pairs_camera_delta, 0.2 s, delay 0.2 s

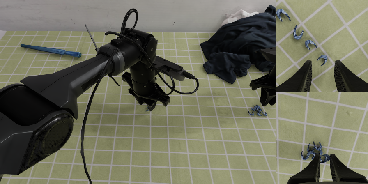R 360 23 639, 1 68 73, 99 -11 9, 15. L 26 31 645, 11 58 80, 76 47 -45, 28. Camera 525, -1 -68 -73

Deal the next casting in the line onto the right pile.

R: position x=+0 y=+6 z=+8 rotation rx=+0.4 ry=+0.1 rz=-0.1 grip=-15 | L: position x=+3 y=+11 z=+17 rotation rx=-0.5 ry=+0.0 rz=+0.7 grip=+1
